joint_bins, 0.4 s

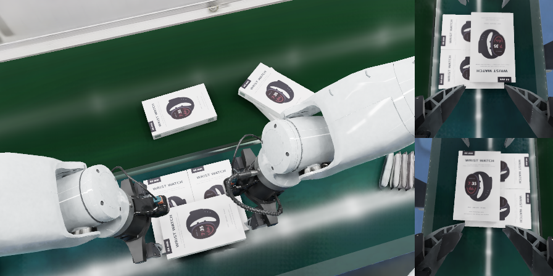R joints -147 53 117 -130 76 24 8, 257 -95 65, -2 29 -96, 100 0 -3, 79. L joints 140 63 -109 -129 -80 14 -7, 259 93 63, -2 -29 -96, -100 2 2, 78. Camera 96 28 787, 40 -11 -91, -27 -96 0

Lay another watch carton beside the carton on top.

118 148 144 200 115 119 188 255 142 140 112 194 125 127 80 255
